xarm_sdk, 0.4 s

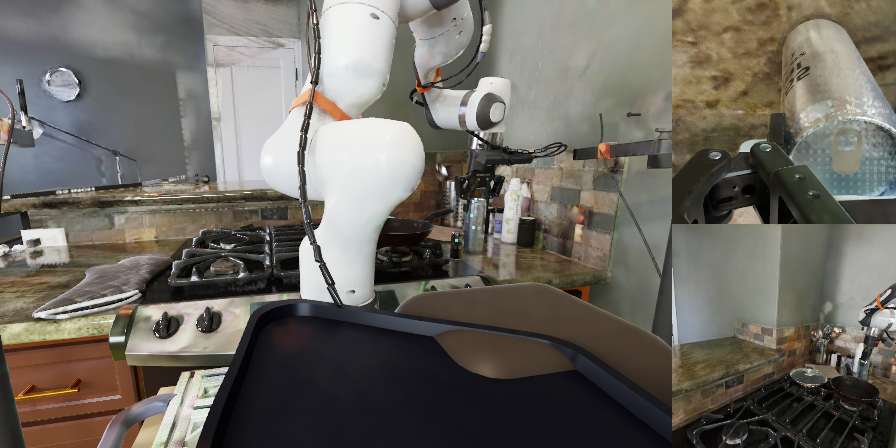R 417 -486 128, 14 0 -99, 1 100 0, 57. Camera -488 90 295, 96 -18 -20, -18 -98 -2
arm.set_servo_cartesian([416.9, -486.3, 128.2, 179.9, 7.8, 179.5])
arm.set_gripper_position(546)

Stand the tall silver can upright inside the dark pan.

arm.set_servo_cartesian([417.7, -487.8, 165.2, 180.1, 7.9, 179.5])
arm.set_gripper_position(155)
